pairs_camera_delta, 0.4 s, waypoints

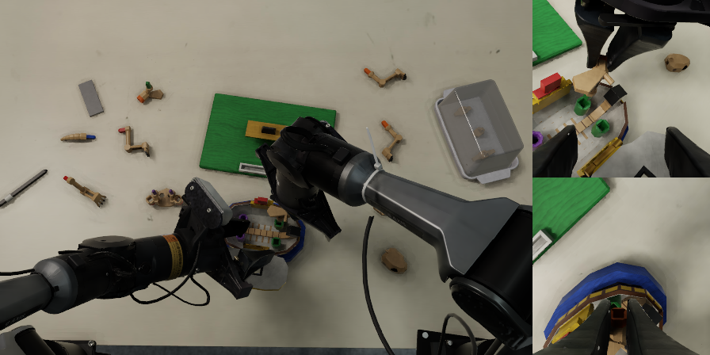R 45 41 808, 1 33 94, 62 74 -27, 13. L -19 92 769, 76 -5 65, 55 60 -58, 59. Camera 865, -1 -33 -94

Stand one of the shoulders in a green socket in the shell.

R: position x=-2 y=+3 z=+7 rotation rx=+0.7 ry=+0.4 rz=-1.2 grip=-6 | L: rotation rx=+0.1 ry=+0.0 rz=+0.0 grip=+2
